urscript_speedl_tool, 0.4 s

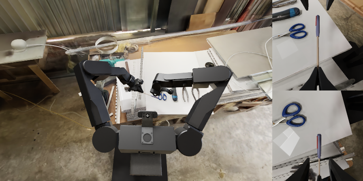R 141 898 503, 0 100 0, -40 0 -91, 29. L 46 941 543, 71 63 -30, -39 1 -92, 2. Camera 1281, 0 86 51, 100 0 0

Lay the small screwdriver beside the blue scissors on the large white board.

speedl(in_tool([-0.013, 0.002, 0.048, -0.01, 0.00, -0.01]), a=5) # right
rq_move(189) # right
speedl(in_tool([-0.002, -0.001, -0.001, 0.00, -0.01, 0.00]), a=5) # left
rq_move(255) # left
